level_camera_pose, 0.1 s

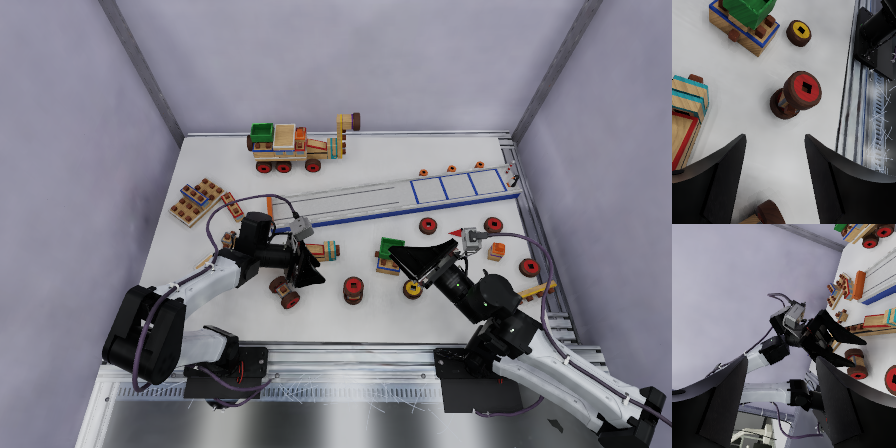R 112 680 335, -65 -10 75, 15 96 26, 65. L -62 856 376, 92 39 10, 26 -39 -88, 56. Camera 960, -2 86 51, 100 2 0
R528670334435490575515596526065 L485714344592539510526461412056

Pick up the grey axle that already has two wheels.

R528670334435490575515596526066 L477714345581557514553440440056
